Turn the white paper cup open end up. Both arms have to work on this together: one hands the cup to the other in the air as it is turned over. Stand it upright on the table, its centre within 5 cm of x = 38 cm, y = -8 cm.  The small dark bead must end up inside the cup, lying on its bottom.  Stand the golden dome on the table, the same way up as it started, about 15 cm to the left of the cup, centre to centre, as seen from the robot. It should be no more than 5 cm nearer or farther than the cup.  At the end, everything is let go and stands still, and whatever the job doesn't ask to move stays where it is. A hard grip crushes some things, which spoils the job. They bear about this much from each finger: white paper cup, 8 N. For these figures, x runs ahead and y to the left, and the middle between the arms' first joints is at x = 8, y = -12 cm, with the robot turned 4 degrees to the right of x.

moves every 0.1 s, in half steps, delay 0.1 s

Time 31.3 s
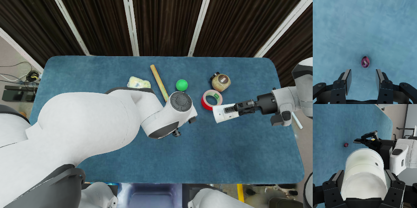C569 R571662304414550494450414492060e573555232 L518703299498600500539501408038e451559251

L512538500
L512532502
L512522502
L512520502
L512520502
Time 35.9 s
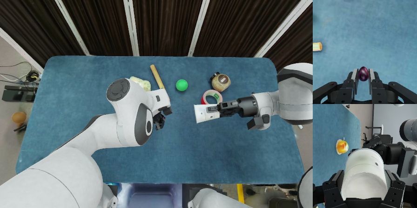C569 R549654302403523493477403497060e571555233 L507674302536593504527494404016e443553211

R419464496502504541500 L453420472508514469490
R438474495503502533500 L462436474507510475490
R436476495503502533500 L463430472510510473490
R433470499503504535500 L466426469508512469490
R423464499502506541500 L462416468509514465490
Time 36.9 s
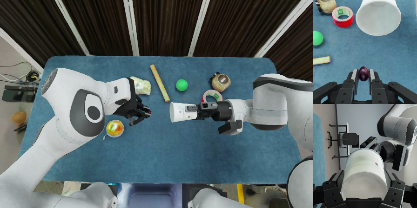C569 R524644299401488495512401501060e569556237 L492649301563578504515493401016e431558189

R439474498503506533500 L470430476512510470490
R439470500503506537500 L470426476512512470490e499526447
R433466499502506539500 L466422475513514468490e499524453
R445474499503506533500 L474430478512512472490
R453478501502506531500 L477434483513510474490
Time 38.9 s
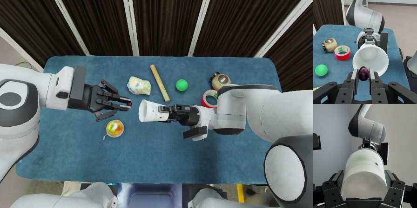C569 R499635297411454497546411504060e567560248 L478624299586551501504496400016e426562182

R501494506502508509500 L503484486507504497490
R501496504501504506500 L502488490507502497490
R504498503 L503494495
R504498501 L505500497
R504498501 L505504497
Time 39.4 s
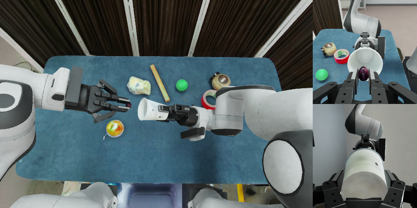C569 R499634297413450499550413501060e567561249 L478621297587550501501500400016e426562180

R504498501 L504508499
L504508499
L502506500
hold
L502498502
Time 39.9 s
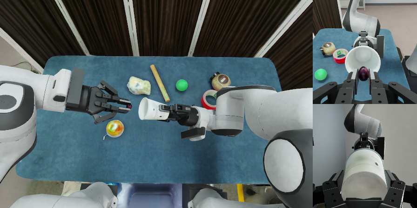C569 R500634298414450499550414501060e568561250 L478622297586550500500500400016e426563179

L503498505
L501498504
hold
hold
hold
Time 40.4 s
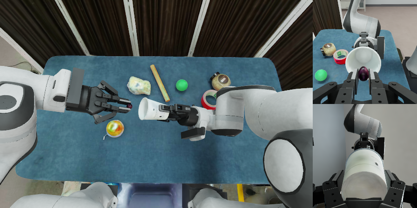C569 R499634298414450499550414501060e568561250 L478622297587550501501500400016e426563179

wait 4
L515508499
L525514499
L541524498
L552532496
L554534497
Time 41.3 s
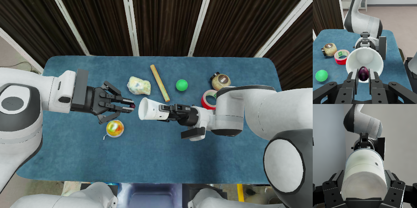C569 R499634298414450499550414501060e568561250 L482624297587550502502501400016e427563180

L554532497
L545528499
L540526502
L530520504
L524516505
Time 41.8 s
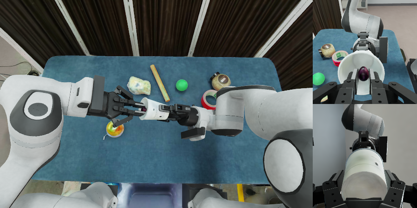C569 R499634298414450499550414501060e568561250 L490629296587550503503501400016e426562180

L517512506
L513508507
L511506506496504499514
L509506506496504499507
L509506506496504499507
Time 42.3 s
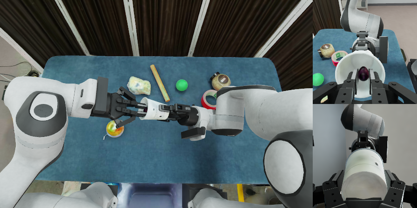C569 R499634298414450499550413501060e567561249 L491630296587550503503501400020e426562181

L509504508
L506500509
L502496509
L500492508
L497492505
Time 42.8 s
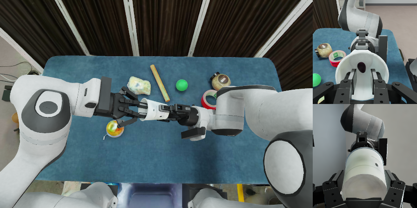C569 R499634297413450499550413501060e567561249 L493631296587550500501499400023e426561183

L498494502
L498496498
L499500496
L499500494
L499500494
L483488494
L464476495
L454470495
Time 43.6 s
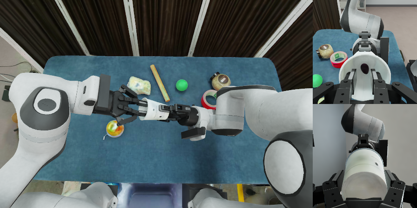C569 R499634297413450499550413501060e567561249 L492630298587549501501499400023e426560184

L448468494
L459476492501498504540
L474484489501498506540
L485492485501498506540
L487496483499500506540
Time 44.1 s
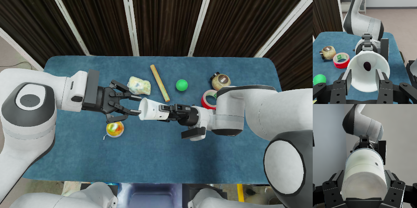C569 R500634297413450499550413501060e567561249 L487626299588548501501500400044e425561184

L489498483499500506534
L489498483499500506521
L490496488499498506508
L492496490
L498500491
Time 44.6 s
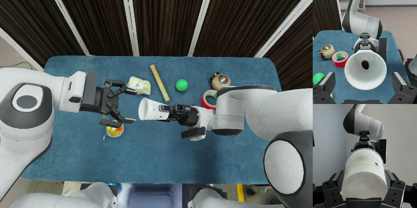C569 R500634297413450499550413501060e567561249 L485625298587549501500500400084e426561182

L501504494
L503508496
L500510498
L500506500
hold
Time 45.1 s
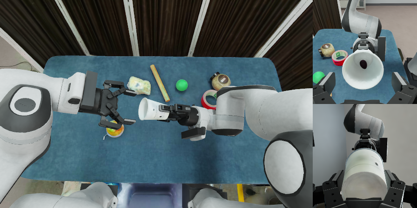C569 R500634297413450499550413501060e567561249 L485625296586550501501500400084e426562180

hold
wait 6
L511506504
L525512505
L544522505
L556528503
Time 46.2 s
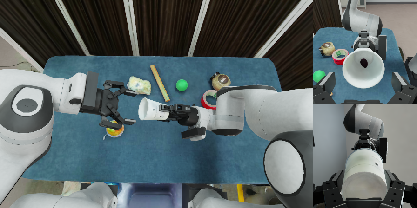C569 R500634297413450499550413501060e567561249 L486626297586551502502500400084e426562180

L553524503
L548526504497502495500
L544524507497502493500
L541522510497502493500
L539522510
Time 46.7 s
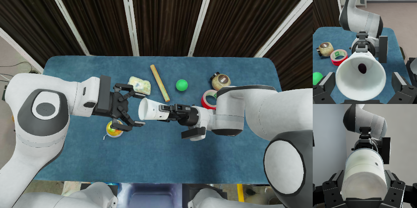C569 R500634297413450499550413501060e567561249 L493630296585552502502500400084e426562181

L535520509
L533518509
L533518509
L531516508
L529516508
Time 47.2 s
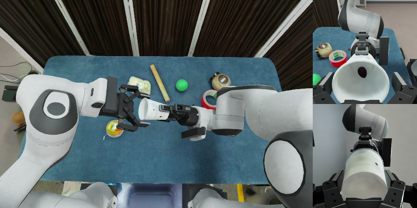C569 R500634297413450499550413501060e567561249 L496632296586552501502500400084e426561183

L527516508
L523512509
L519512508
L517510508501500496481
L517508508501500496481
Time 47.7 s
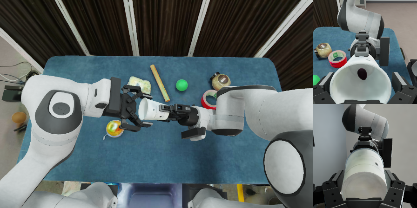C569 R500634297413450499550413501060e567561249 L498633297586552501502500400084e426560184

L517508508501502494483
L518506504499502494500
L515506505
L511506504
L508504502
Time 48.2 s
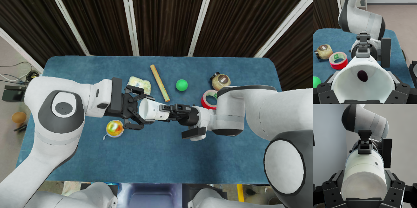C569 R500634298413450499550413501060e567561249 L499634297586550502502500400066e426559186

L504500503
L501496504
L499494504
L499494504
L499494504
L499494504
L499494504
L500496502
L500496502
hold
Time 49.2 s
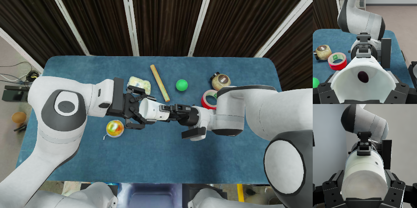C569 R500634297413450499550413501060e567561249 L500634297587550501501499400066e426559187

hold
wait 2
R500500502500502500525
R500500502500502500525
R500500502500502500523
R501500504500502500510 L498502498
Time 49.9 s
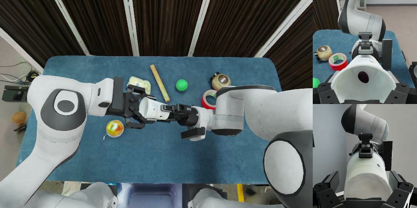C569 R499634297413450498550413502080e567561249 L500633298587550501501500400066e426559187

R505502505 L497506495
R505502507 L497506495
R505502507 L497506495
R505502505 L497504495
R505502507 L497504495
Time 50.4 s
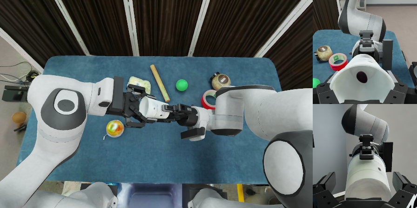C569 R499634297413450498550413501085e567561249 L500634298587550501501500400066e426559188

R505502505 L497502495
R503500505 L497502495
R522512504 L497502495
R540522504 L497504495
R563536503 L491502496500500502500
R580548496500498498500 L484500497501500504500
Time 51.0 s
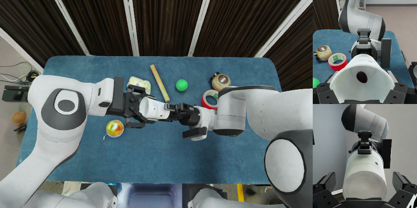C569 R501635298413450500550413500085e568561249 L500634298587550501501500400066e426559188

R568542496 L482500498
R572536498504494493500 L476510497500500512500
R574530497505490487500 L472520498500500518500
R577518495506488473500 L474540499500498529500
R578510498506488460500 L476556499501498537500
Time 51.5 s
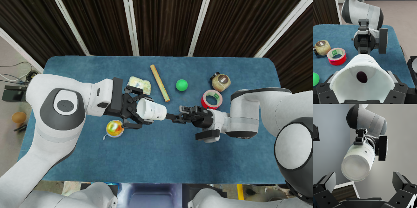C569 R515642298411455503545411499085e574563251 L497637297584554499500499400066e427559188

R576498497504488450500 L480572500501496545500
R573484494504486442500 L482580500501496547500
R569476490505486438500 L481584504501496547500
R567474489505488436500 L480588506501496547500
R568476487503488435500 L480588510500496549500
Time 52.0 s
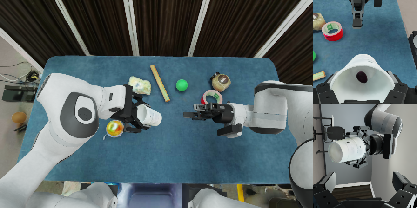C569 R530643300402480500520402497085e573558240 L494649296567574499500499400066e431558188

R568480487503490437500 L480588510500496549500
R570484488501492437500 L482588511502498549500
R571486490501492437500 L482586511503498547500
R575486491501492437500 L482586511503498547500
R575486493501494437500 L481586512503496546500
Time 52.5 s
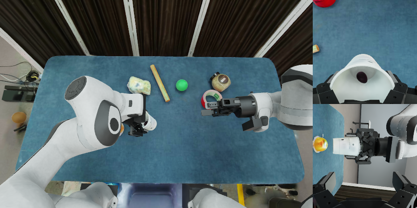C569 R542640300401515497485401494085e565553223 L491666295542591499500499400066e437556193

R571486492499494443500 L481586512503496546500
R565486493499496447500 L483586513501496545500
R551488490499496457500 L485586513501498543500
R540492492497498467500 L489586514502498539500
R526496491497498477500 L498588518502498529500
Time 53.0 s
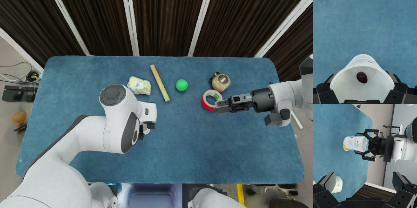C569 R553638301409542496458410491085e560551214 L486682294512599499500499400066e444554203

R518500489495498483500 L507588518502498521500
R515502489495498487500 L512564519500498510500
R512500490495498487500 L517560518
R512500490495498487500 L519552518
R512500490494498489500 L519548518
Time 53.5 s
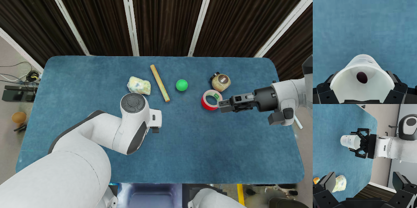C569 R555638301411546496455411490085e559551213 L483696294499600499500499400066e448553219

R508498491496498491500 L520538514
R505496495497498493500 L520534512503496496500
R501496496 L520528514503496496500
L520524514503496496500
L520522512503496495500
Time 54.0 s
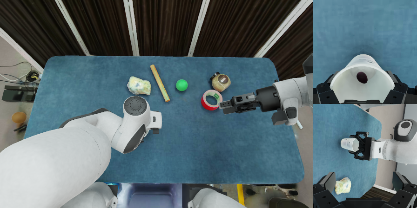C569 R556638299414550494450414492085e558551211 L483703295498600499500499400066e447553230

L520518512501496494500
L520516512501496494500
L520516512501498494500
L520514514503498495500
L520512514503496495500
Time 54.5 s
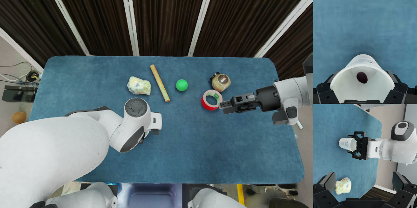C569 R556637299414550494450414492085e558551211 L483706295497600499500499400066e446554236

L519508516503496495500
L517504516501496494500
L517502516501496494500
L518500514501496494500
L518500512501496494500
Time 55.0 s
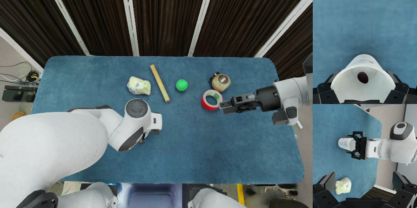C569 R556637299414550494450414492085e558551211 L483707295497600499500499400066e445554239

L516502511501498494500
L513502509
L505502503
hold
hold
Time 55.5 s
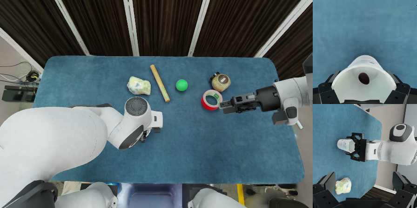C569 R556637299414550494450414492085e558551211 L485707297500600500502500400066e444555241

L503500496
L501500496
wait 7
L498500498500500500519
L498500498500500500519
L498500498500500500518
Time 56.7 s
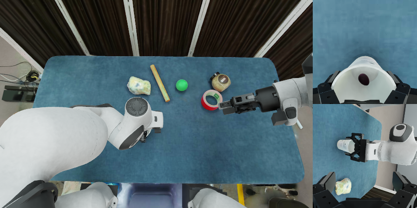C569 R556638299414550494450414492085e558551211 L486707297500600500501500400074e444555241

hold
L496498501
L496498501
L496498501
L496498501
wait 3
L498480502
L498464502
L495438503
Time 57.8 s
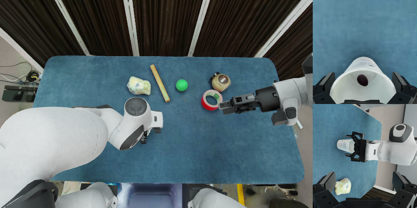C569 R556638299414550494450413492085e558551211 L486708296501600499503499400085e444555241

L491414504505504507500
L487392503504506509500
L487376503506506509500
L481360504507506506500
L473352505505504503500
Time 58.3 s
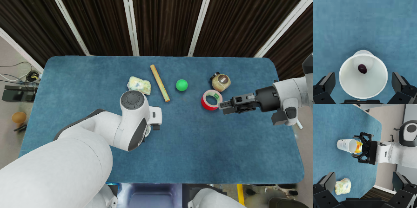C569 R556638299414550494450414492085e558551211 L484695296501600498503498400085e449553220

L465356501504504501500
L462364498
L472392496
L483418494
L496450491
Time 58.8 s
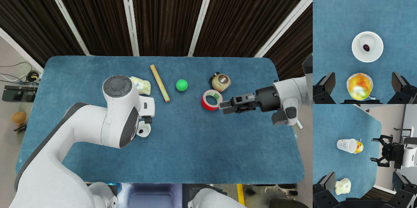C569 R556638299414550494450414492085e558551211 L477674298500600500503500400085e449556196

L504472491
L508482491496506499500
L510486492496506499500
L510486492
L510486492
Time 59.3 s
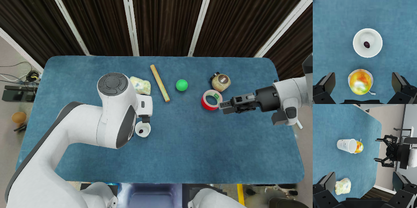C569 R556638299414550494451413492085e558551211 L476669298500600501503501400085e448558192

L509486496
L505488497
L500492500
L498496500
L496500499
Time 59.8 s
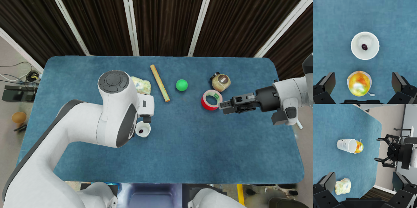C569 R556638299414550494451413492085e558551212 L477668297501600499501499400085e448558191

L496500499
L496500499
L496502499
L496502499
L496502499
L496502499
L496502499
L496502499
L496502499
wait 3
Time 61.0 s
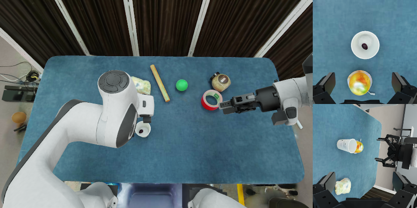C569 R556638299414550494451413492085e558551211 L477667297500600499501499400085e448558191

hold
hold
hold
hold
hold
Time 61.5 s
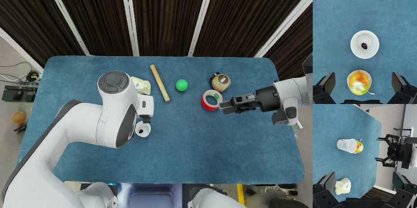C569 R556638299414550494451413492085e558551211 L477668297500600499501499400085e448558191

hold
hold
hold
hold
hold
